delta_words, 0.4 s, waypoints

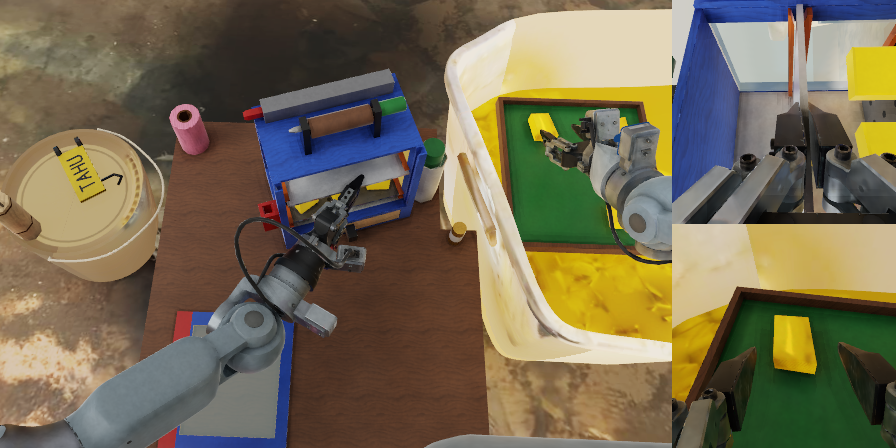R 385 872 555, -15 59 80, 98 0 19, 56. L 37 822 432, 53 0 85, -1 100 0, 5. Camera 969, 0 92 40, 100 0 0

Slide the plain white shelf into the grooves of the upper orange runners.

R right 0 open 1 L left 2 away 8 tipaway 0 close 5
